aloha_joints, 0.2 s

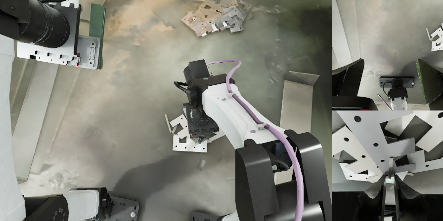R joints 23 102 62 -51 0 8, 236 -64 22, -3 -1 -100, 26 -97 0, 13. L joints 11 86 111 -87 5 10, 280 215 311, 47 0 -88, 0 -100 -1, 87. Camera 67 4 696, 33 6 -94, 17 -99 0
[0.191, 1.507, 1.936, -1.515, 0.083, 0.173, 1.00, 0.400, 1.785, 1.073, -0.886, -0.002, 0.140, 0.15]

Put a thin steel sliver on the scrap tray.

[0.191, 1.507, 1.936, -1.515, 0.083, 0.173, 1.00, 0.399, 1.791, 1.068, -0.875, -0.003, 0.139, 0.15]
